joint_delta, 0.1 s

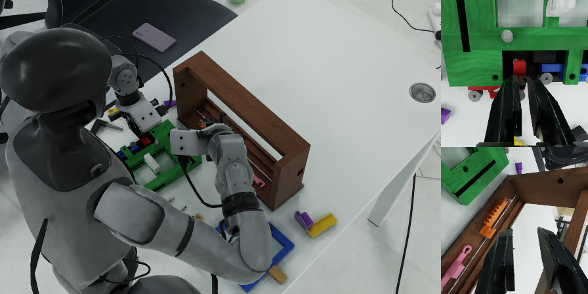R joints -40 -52 39 -26 -22 3 45, 279 -14 144, 38 68 -63, 45 46 77, 24. L joints -58 73 -71 -21 -15 34 -52, 217 137 34, -5 -28 -96, -99 15 1, 10. Camera -168 -475 1054, 40 38 -84, 69 -72 0

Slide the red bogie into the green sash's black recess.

R500500500500500500500501 L502484495493500521503497
